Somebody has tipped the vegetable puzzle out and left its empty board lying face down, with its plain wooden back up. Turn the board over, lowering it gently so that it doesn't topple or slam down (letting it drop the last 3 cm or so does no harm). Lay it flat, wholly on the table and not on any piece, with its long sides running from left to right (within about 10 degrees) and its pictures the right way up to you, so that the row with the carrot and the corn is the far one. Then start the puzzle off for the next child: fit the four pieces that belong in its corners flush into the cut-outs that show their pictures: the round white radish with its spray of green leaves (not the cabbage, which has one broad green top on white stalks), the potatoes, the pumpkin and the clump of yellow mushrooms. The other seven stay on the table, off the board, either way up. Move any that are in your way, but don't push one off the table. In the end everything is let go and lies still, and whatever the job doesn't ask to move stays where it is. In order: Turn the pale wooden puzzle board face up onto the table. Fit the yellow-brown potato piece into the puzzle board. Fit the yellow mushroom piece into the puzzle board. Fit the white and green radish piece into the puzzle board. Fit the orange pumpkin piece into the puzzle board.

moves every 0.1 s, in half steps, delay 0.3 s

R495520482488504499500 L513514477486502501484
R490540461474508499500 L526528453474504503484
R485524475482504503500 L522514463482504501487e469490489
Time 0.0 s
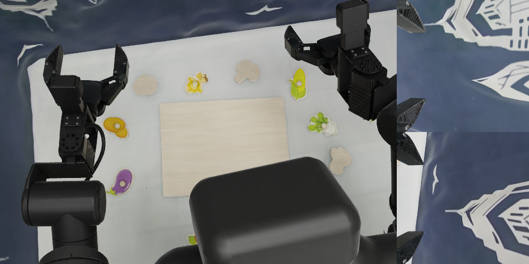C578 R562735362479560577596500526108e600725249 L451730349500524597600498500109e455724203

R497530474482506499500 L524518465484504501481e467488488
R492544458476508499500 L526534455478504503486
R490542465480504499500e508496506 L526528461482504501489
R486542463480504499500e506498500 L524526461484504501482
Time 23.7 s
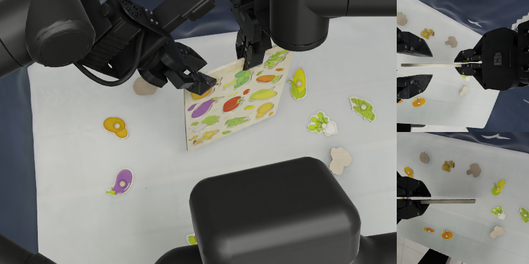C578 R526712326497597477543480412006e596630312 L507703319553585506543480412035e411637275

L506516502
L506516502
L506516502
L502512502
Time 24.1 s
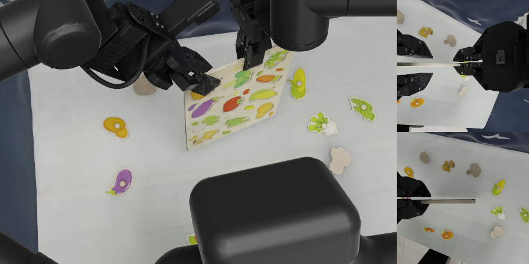C578 R526712326497597477543480412006e596630312 L509706319553585506543480412029e411638276

L498506502
L498504502
L498502502500500502471
L498502502500500502471
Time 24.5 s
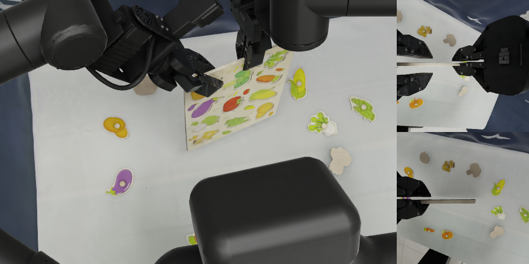C578 R526712326497597477543480412006e596630312 L510708319553585506542480412029e412639277

L496502502500498500481
L498500500500500500495
L500500500500500500495
L500500500500500500495
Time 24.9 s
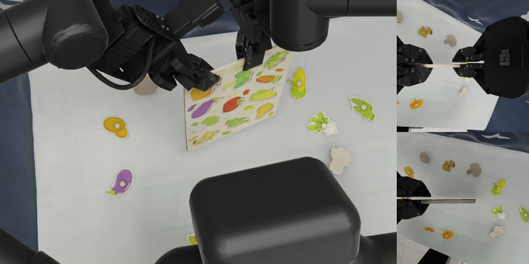C578 R526712326497597476543480412006e596630312 L510708319553585506543480412006e412639277

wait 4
R500500500500500500530
R500500500500500500530
R500500498500500500524
R500500498500500500509
hold
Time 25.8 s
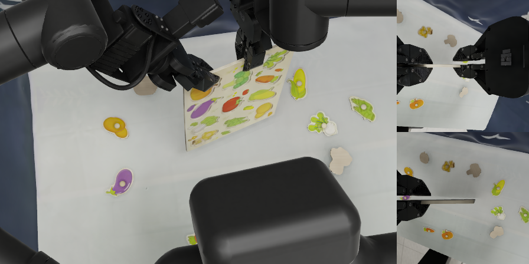C578 R526712327497597477543480412018e596630312 L510708319553585506543480412006e412639277

hold
hold
hold
R500474506
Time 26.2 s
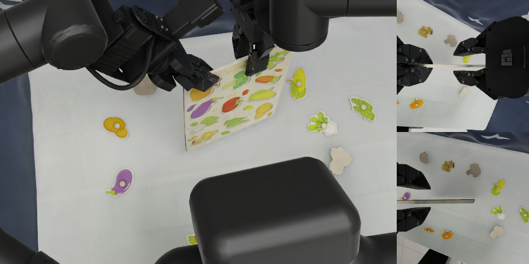C578 R526712326497597477543480412034e596629311 L510708319553585506543480412006e412639277

R501448512
R503432520
R507430522
R509430522e499446476
R535458518504506500500e521450469 L494506492496492494495
R563484513508512496500 L491512482493484486495
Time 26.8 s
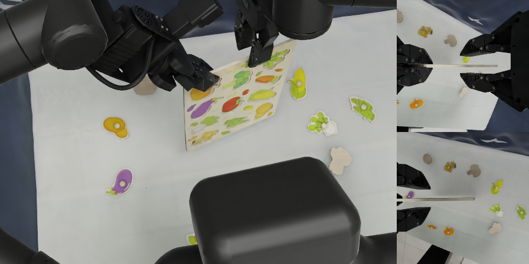C578 R527700329498597476543479412034e598624309 L510708319553585506543480412006e411640276

R576498506506514496500 L483520477491482484495
R574502501506512498500 L483522475493482484495
R574506503506512498500 L485522475493482484495
R576508502506512498500e552486462 L485522475491482484495
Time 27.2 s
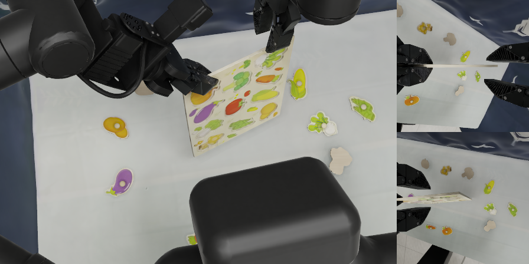C578 R535695331497598479538482409034e603618304 L509709317558581508547475416006e408642272

R546504502504506498500e527480471 L491516484492490492495
R548504502504508496500 L491516484494490492495
R560512501504510496500 L489518479493484486495
R574514499504512498500 L483524475491482484495
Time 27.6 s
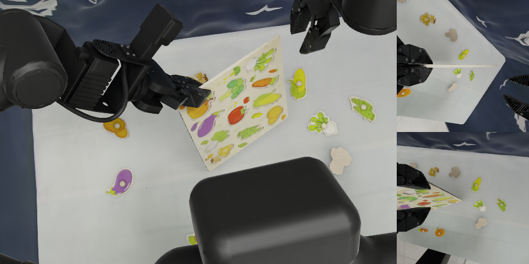C578 R548696331496598483531485406034e614617298 L507713313565575512554465423006e400649262

R546508498504508498500 L491518484494490490495
R540520496504510498500 L493516484494490490495
R550534496506512498500 L489518479493484486495
R564542493506514498500e542514468 L485526473491482484495
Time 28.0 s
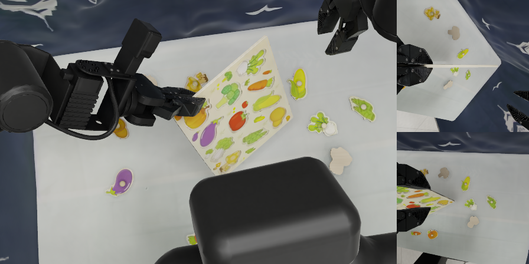C578 R560697331497599486525487404034e622618292 L505716310570569515557457430006e396653253

R538526494502508498500e521502479 L493518482492490490495
R526532491500506498500 L493518482492490490495
R528552491504508498500 L489520479493486486495
R537568484502510498500 L485530473491482484495
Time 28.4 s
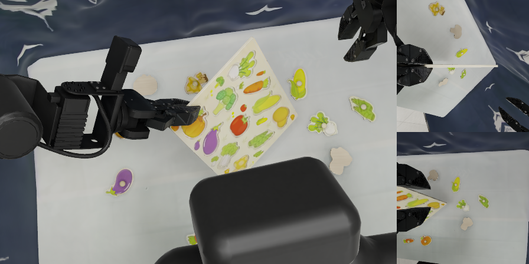C578 R569704331497600491517491402034e629621288 L503719307575563520560449438006e393657244

R523542487 L493520480494490490495
R513544487500504498500 L493520480492490490495
R511560488502504498500 L491522480493486486495
R511574478500506498500 L485532473491482486495
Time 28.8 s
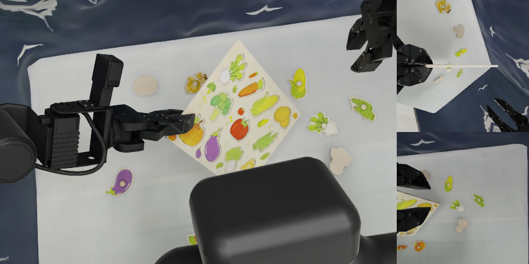C578 R575713329497600493512493401034e632625286 L501723304578557525560441446006e392659235

R509548484 L493520478492490490495
R503548482 L493520478492490490495
R499562488500504500500 L491524480495486486495
R499574478498506498500 L487536471491482484495
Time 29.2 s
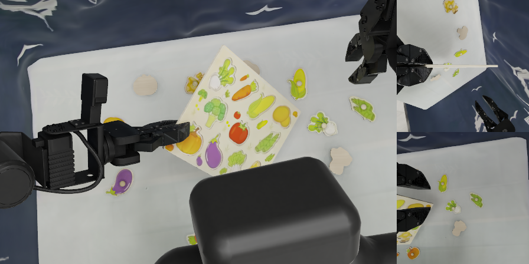C578 R577724327498600495508496400034e634629287 L499727301580551531560434455006e392660227

R501546484 L495524478492490490495
R499546484500502498500 L493524478492490490495
R497562488 L489526479493486486495
R497574476498504498500 L485540471489482483495
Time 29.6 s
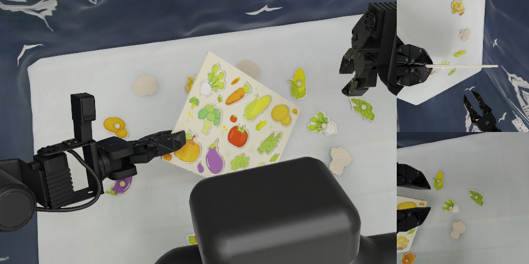C578 R577735325498600496505496400034e633634290 L497731298581545537557427463006e392660222

R497546484 L493526480492490490495
R499546484498502498500 L493528480492490490495
R497562488502504500500 L489530479495486486495
R497576478500504498500 L487542469491484484495
